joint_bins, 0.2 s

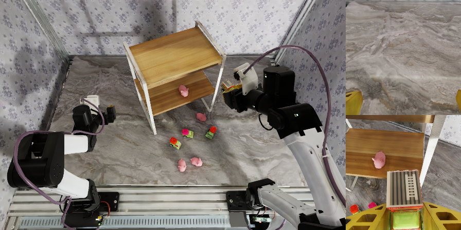R joints 13 59 68 -44 -15 -11, 292 -192 304, 71 43 -56, 52 -86 0, 29. L joints 1 88 22 40 2 -1, 380 321 69, 89 2 -45, 4 -100 2, 93. Camera -112 -4 852, 50 0 -86, -1 -100 -1

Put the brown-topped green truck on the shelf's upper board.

155 149 176 102 151 145 68 128 128 128 128 128 128 255
